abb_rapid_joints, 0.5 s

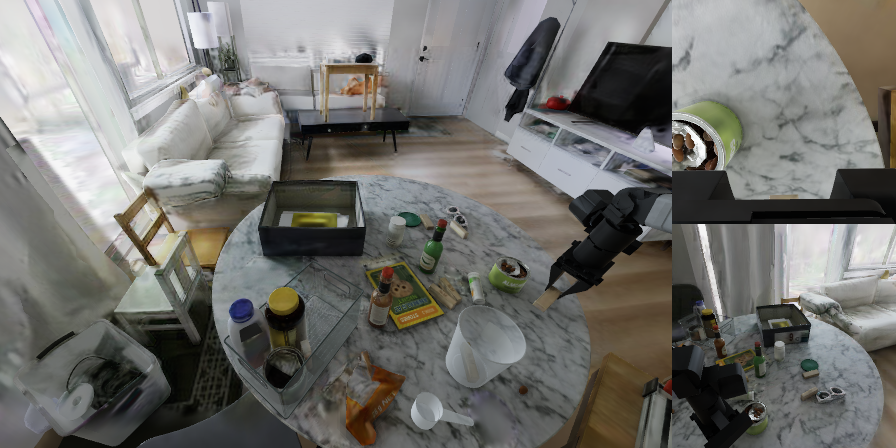R joints -40 115 100 -69 2 58, 316 -225 94, 6 -10 -99, -99 13 -7, 22. Camera 358 433 589, 58 -53 -62, -65 -76 3
MoveAbsJ [-40.0,115.2,100.3,-69.1,2.0,57.5], vmax, fine, tool0;
g_MoveTo 21.6;

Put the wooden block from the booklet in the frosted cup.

MoveAbsJ [-17.0,97.6,104.7,-74.4,14.1,50.9], vmax, fine, tool0;
g_MoveTo 11.0;
